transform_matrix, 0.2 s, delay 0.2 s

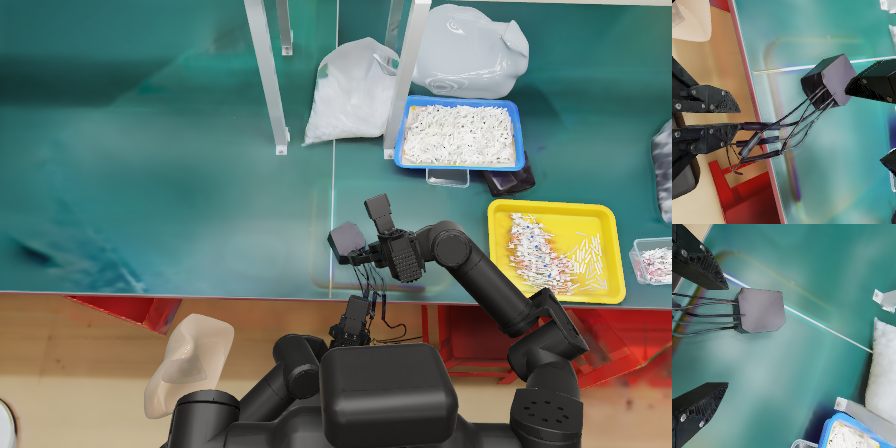R 441 -50 96, 37 16 -92, 39 -92 0, 108. L 273 0 28, 54 -14 -83, -25 -97 0, 15. Camera 63 59 1277, 34 -1 -94, 2 -100 1
right matrix: 0.841 0.395 0.369 0.441 0.360 -0.919 0.162 -0.050 0.403 -0.003 -0.915 0.096; gripper: 0.108
left matrix: 0.805 -0.248 0.539 0.273 -0.207 -0.969 -0.137 0.000 0.557 -0.001 -0.831 0.028; gripper: 0.015

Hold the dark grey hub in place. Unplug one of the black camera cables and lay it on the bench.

right matrix: 0.844 0.406 0.351 0.444 0.375 -0.914 0.154 -0.029 0.384 0.002 -0.924 0.087
left matrix: 0.815 -0.183 0.550 0.260 -0.149 -0.983 -0.107 -0.025 0.560 0.005 -0.828 0.023; gripper: 0.014
